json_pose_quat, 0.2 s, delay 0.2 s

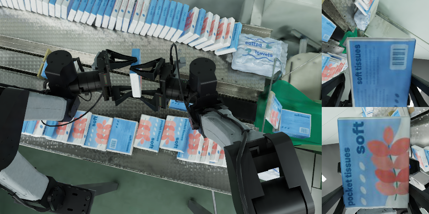R 341 92 276, 4 99 -17, -46 -13 -88, 83. L 362 111 255, 43 -89 -13, 47 10 88, 98. Camera 119 -24 901, 26 6 -96, 23 -97 0
{"right": {"position": [0.341, 0.092, 0.276], "rotation": [0.630, -0.739, 0.192, 0.140], "gripper": 0.083}, "left": {"position": [0.362, 0.111, 0.255], "rotation": [0.660, 0.670, 0.338, -0.014], "gripper": 0.098}}

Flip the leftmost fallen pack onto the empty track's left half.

{"right": {"position": [0.340, 0.091, 0.274], "rotation": [0.628, -0.740, 0.195, 0.142], "gripper": 0.070}, "left": {"position": [0.377, 0.110, 0.262], "rotation": [0.662, 0.666, 0.344, 0.012], "gripper": 0.070}}
